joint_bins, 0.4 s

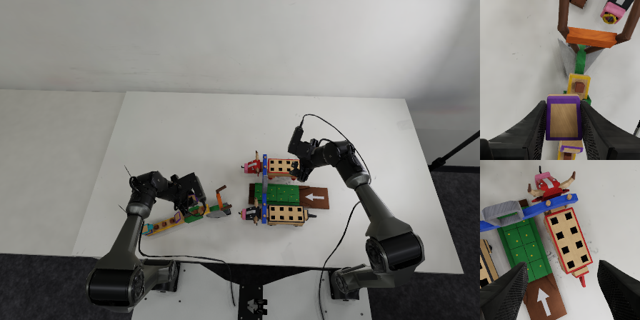R joints 18 90 -78 14 59 -59, 347 -134 208, 32 31 -90, 92 -34 21, 70. L joints 1 71 -48 -25 65 74, 227 217 148, 16 -35 -92, -90 -43 1, 31. Camera -81 34 996, 48 3 -88, 4 -100 -1

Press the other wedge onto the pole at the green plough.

128 128 128 128 128 128 181 120 127 136 123 122 137 0
